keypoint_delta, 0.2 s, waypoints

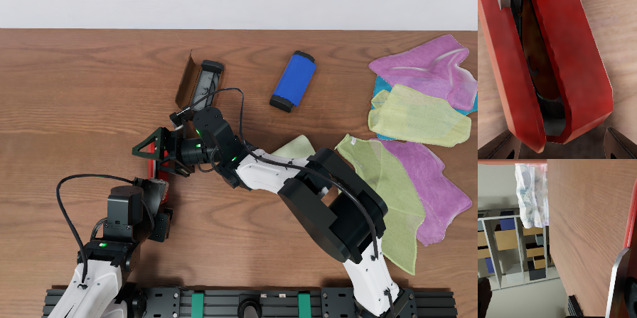R -191 680 249, -97 26 -2, 26 97 0, 91. L -186 774 149, 12 86 50, 97 0 -24, 58. Camera 796, 1 94 34, 100 -1 0

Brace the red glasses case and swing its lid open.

R492503502499504503502503501 L499500501495499500504499499
